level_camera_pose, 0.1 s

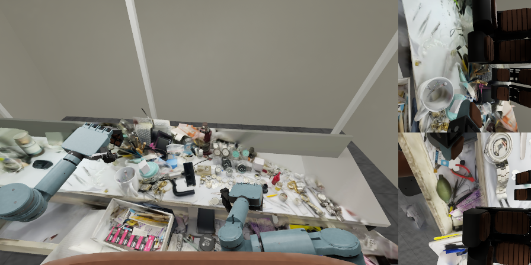R 169 666 328, 5 91 -40, -76 -23 -61, 101, tips -76 -56 119, -106 -172 114, -80 -183 111, -14 -81 61, 5 -92 52. L -329 447 453, -3 97 25, -11 -25 96, 35, tips -72 78 104, -74 120 110, -52 134 110, -12 83 62, 8 92 53. Base. Camera 698, 0 63 78, 100 1 0
R542666332505591460424477439101t500500500i500500500m500500500r500500500l500500500 L418612363497597525489475596035t500500500i500500500m500500500r500500500l500500500 B500500500

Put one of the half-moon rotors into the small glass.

R542667332501593463426476437101i500499500m500501500l500500501 L418612363497597525489475596036t501501499m500499500
